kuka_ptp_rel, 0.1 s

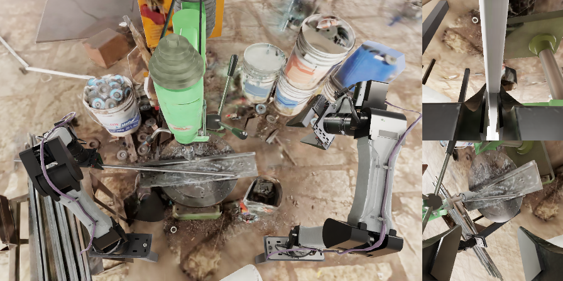R joints -12 82 105 -80 -32 28, 290 -261 349, 55 43 -71, -29 -71 -65, 75. L joints 33 117 77 -52 1 -55, 301 463 14, -2 -4 -100, 100 -5 -2, 9. Camera -98 7 933, 51 -1 -86, 2 -100 2

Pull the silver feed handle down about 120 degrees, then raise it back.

R: PTP_REL {A1 0.26, A2 -0.20, A3 -0.17, A4 0.28, A5 -1.70, A6 2.24}
R: GRIP(74.0)
L: PTP_REL {A1 1.57, A2 0.34, A3 0.62, A4 -0.18, A5 -0.16, A6 0.28}
L: GRIP(0.0)
